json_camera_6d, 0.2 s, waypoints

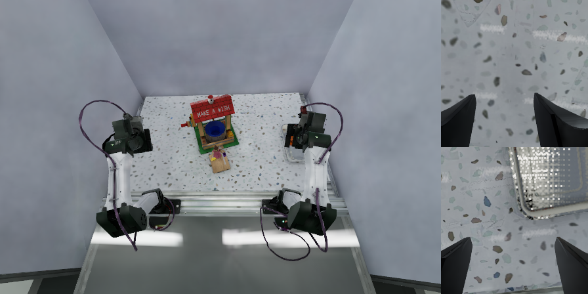R 348 -19 841, 13 -16 98, 99 9 -12, 73. L -359 -2 874, -6 -16 98, 99 -13 4, 49. Camera 932, -5 -51 -86
{"right": {"position": [0.348, -0.019, 0.841], "rotation": [0.072, -0.983, -0.169, 0.988, 0.093, -0.121], "gripper": 0.073}, "left": {"position": [-0.359, -0.002, 0.874], "rotation": [-0.121, -0.978, -0.171, 0.991, -0.129, 0.036], "gripper": 0.049}}

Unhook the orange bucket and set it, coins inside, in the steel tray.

{"done": true}
